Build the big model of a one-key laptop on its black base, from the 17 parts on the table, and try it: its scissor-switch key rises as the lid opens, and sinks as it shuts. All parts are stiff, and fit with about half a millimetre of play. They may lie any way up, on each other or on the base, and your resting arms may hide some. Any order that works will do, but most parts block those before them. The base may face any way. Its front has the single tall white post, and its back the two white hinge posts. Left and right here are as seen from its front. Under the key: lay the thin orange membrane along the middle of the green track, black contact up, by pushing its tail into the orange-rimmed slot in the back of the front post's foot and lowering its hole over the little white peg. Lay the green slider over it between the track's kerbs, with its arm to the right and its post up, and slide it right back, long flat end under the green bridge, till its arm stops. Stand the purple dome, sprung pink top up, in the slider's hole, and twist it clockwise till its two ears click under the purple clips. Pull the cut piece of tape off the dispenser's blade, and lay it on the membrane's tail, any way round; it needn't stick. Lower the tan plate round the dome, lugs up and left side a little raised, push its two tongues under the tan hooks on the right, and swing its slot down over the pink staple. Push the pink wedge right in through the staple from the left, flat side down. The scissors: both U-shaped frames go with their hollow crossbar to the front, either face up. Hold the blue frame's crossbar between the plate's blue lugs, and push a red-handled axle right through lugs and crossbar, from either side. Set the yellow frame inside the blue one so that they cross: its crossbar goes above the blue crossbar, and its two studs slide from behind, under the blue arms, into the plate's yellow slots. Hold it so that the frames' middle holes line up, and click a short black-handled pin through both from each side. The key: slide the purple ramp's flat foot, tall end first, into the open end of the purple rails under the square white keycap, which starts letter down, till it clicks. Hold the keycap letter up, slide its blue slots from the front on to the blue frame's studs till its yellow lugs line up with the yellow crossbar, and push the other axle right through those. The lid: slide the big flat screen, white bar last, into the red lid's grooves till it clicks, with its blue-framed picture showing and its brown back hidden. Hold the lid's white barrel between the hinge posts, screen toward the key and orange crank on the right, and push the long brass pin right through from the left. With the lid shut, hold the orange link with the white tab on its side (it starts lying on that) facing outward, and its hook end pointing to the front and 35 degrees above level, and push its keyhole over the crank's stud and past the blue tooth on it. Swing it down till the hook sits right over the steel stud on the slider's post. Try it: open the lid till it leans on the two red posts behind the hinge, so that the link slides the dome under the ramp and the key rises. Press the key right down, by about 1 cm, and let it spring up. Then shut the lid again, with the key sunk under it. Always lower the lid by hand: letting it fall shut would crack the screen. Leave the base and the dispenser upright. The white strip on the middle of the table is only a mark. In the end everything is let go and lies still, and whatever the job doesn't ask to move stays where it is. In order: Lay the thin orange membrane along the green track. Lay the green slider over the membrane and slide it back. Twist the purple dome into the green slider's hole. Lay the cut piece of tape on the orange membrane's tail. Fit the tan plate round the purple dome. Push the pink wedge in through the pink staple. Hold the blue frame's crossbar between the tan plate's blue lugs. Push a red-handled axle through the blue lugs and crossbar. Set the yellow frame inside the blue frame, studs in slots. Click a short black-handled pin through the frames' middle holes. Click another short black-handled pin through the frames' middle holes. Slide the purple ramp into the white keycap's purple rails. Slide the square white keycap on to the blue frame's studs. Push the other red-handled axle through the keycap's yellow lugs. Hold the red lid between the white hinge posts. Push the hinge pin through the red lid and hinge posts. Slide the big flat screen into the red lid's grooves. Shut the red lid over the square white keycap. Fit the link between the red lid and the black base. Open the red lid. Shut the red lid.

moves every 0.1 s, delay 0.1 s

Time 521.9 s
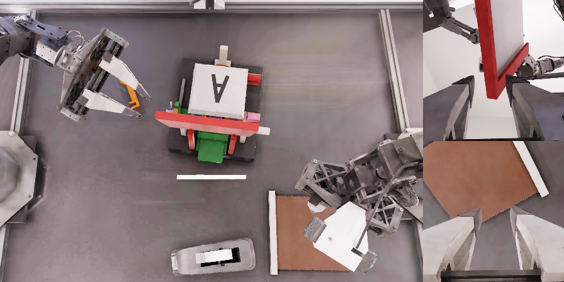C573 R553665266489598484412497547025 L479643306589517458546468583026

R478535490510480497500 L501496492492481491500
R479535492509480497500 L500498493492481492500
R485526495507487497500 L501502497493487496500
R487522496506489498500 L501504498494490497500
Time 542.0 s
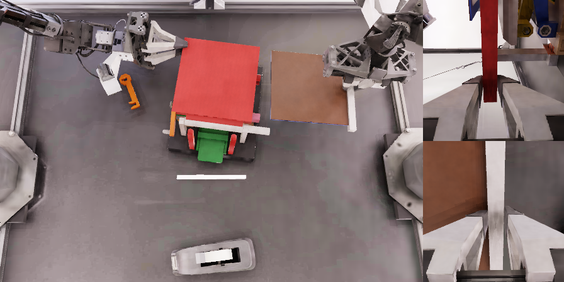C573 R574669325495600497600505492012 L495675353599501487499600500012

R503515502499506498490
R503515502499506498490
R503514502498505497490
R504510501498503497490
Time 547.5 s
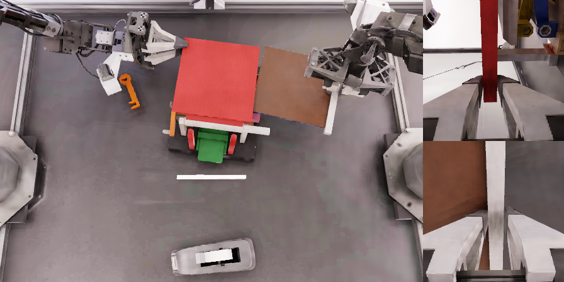C573 R568673325498600501597502475012 L495675353599501487499600500012

R501504492
R501504491
R502504493
R503504494
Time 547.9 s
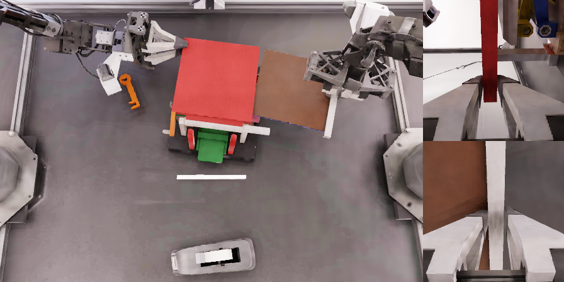C573 R568673323498600501597502474012 L495675353599501487499600500012

R502503496
R501503496499498499490
R501503497
R502504496
R502504496
R502503497
R502503497
R501503497
R501503496
R501503496
R502503496
R502503497
R501503496
R502504496
R502503497
R501503496
R502503497
R502504496
R501503497
R499504498498498500490
R498504499497498501490
R501505499497498501490
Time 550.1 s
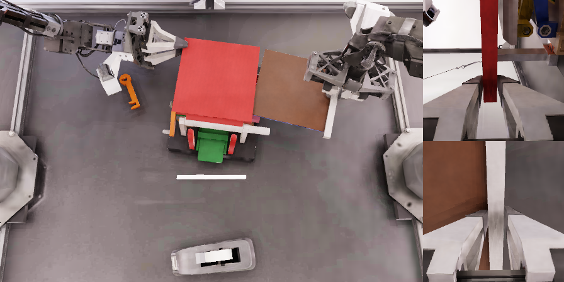C573 R568673323497600500597503474012 L495675353599501487499600500012

R504506497497499501490
R504505498497499501490
R506505499497500501490
R506505501
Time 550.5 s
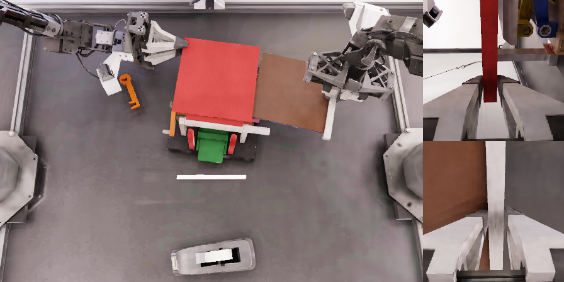C573 R567674323495600497597504476012 L495675353599501487499600500012

R505503501498501501490
R503503498499500500490
R502503496500499500490
R502503495500497499490
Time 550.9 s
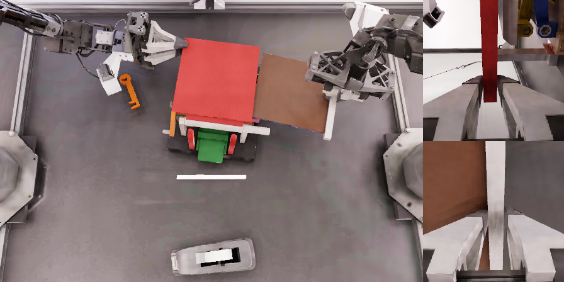C573 R567674322494600497597505476012 L495675353599501487499600500012

R502503495500496499490
R503503495500497499490
R503503496
R502502497499499499490
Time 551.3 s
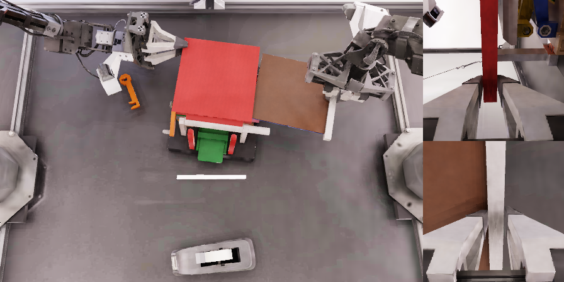C573 R567674322494600497597506477012 L495675353599501487499600500012

R502503498499500499490
R502503498
R502503498
R502503498
R503503498
R502503497
R503503498
R502503498
R503504498
R502503498
R502503498
R502503498
R502503498
R502503497
R500502499500499499490
R498501501501498499490
R499501503502497500490
R499501505502497500490
R499501505501497500490
R499501503500497500490
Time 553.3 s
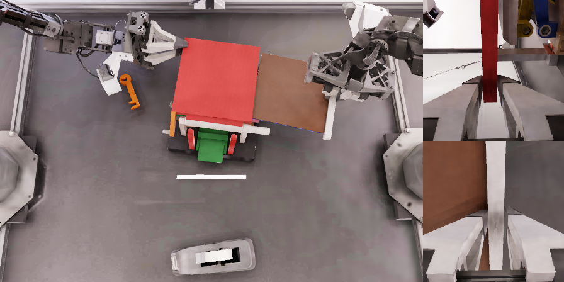C573 R567674323493600499597506478012 L495675353599501487499600500012

R498501503499497500490
R498501504499497500490
R497501504499497500490
R497501504500497500490
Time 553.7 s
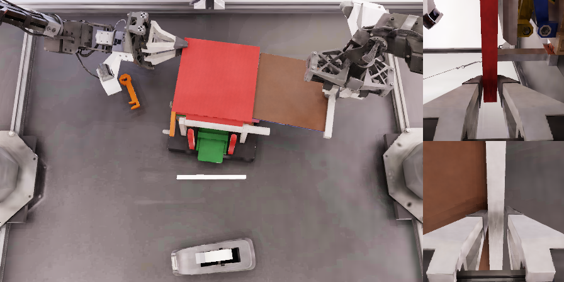C573 R567674324493600498598506481012 L495675353599501487499600500012

R497501504500497500490
R497501504499497500490
R497501504499497500490
R496501504499497500490
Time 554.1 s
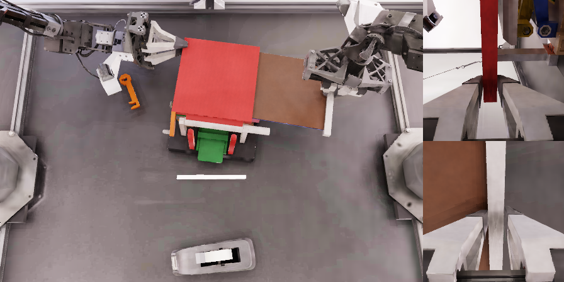C573 R566674325493600498598506483012 L495675353599501487499600500012

R497502504499497500490
R497501504499497500490
R498501502
R498501501
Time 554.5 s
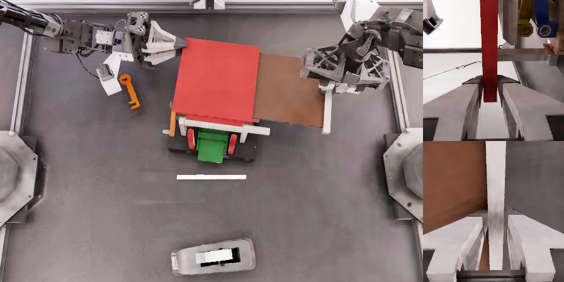C573 R565674326493600497599506485012 L495675353599501487499600500012

R500502499
R501502498
R501502499
R501502498
R502502499
R501502499
R501502499
R502502499
R501502499
R501502499
R502503498
R502502499
R502503498
R502502499
R501502498
R502502499
R495501500500499499490
R489500501
R485500501
R485500499500500500490
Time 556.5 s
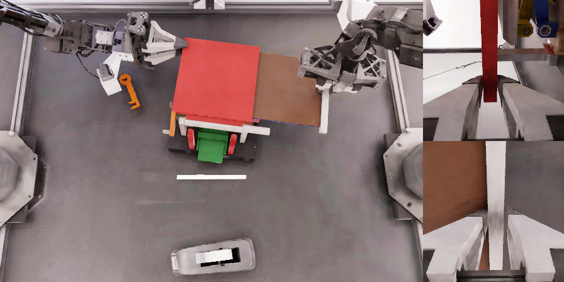C573 R563673326494600497599506485012 L495675353599501487499600500012

R485501499
R484501499
R482502501
R481501502
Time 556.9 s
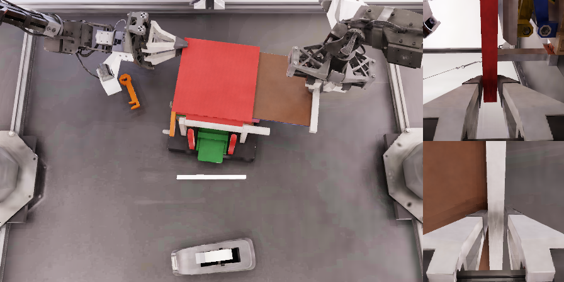C573 R558674327494600498599506484012 L495675353599501487499600500012

R480501501
R480501501
R480501501
R480501501
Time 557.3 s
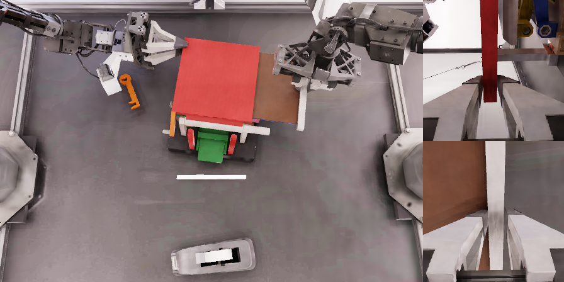C573 R552674328494600498599506484012 L495675353599501487499600500012

R479501501
R478501501
R477501501
R476500501
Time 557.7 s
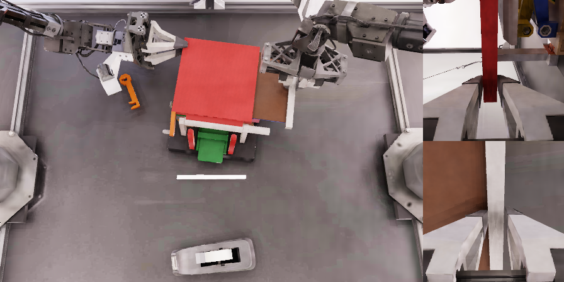C573 R546674329495600497599505485013 L495675353599500487500600500012

R476500500
R479501500
R483501499
R485501499
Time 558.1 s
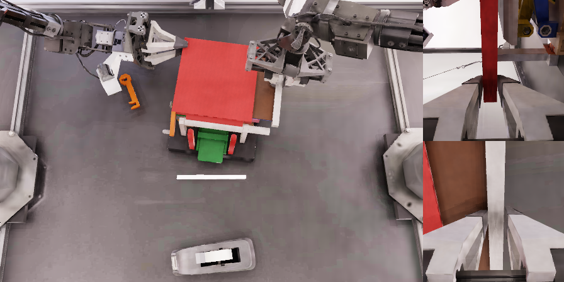C573 R540674330494600498599505485013 L495675353599500487500600500012

R487501499
R488501498
R489501498
R492501498
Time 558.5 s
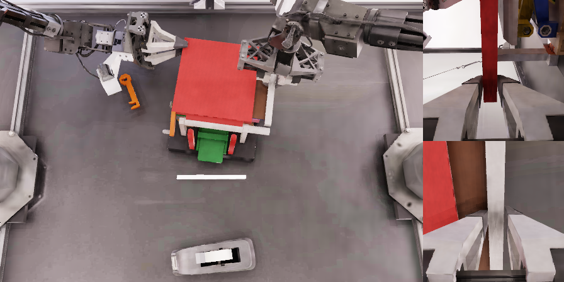C573 R537674330494600498599505485013 L495675353599500487500600500012

R494501498
R498501497
R500501497499500501490
R501501498
R500501498
R500501498
R500501498
R501501497
R501501497
R500501498
R501501497
R500501497
R499501497
R500501498
R500501498
R500501498
R501499498502500506521
R502499498504501512521
